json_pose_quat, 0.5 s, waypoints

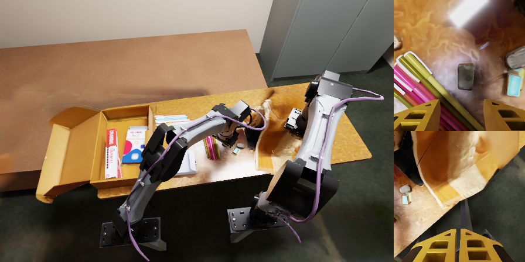R 208 -365 237, 12 -9 -99, -64 -77 -1, 0. L 317 -158 61, 25 -9 -96, -65 -76 -9, 35. Camera -128 -14 854, 53 -3 -85, -10 -99 -2
{"right": {"position": [0.208, -0.365, 0.237], "rotation": [0.021, 0.938, -0.338, 0.070], "gripper": 0.000}, "left": {"position": [0.317, -0.158, 0.061], "rotation": [0.001, 0.928, -0.349, 0.132], "gripper": 0.035}}

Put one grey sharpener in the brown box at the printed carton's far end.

{"right": {"position": [0.209, -0.368, 0.238], "rotation": [0.028, 0.937, -0.339, 0.075]}, "left": {"position": [0.324, -0.166, 0.038], "rotation": [0.033, 0.923, -0.363, 0.121], "gripper": 0.034}}
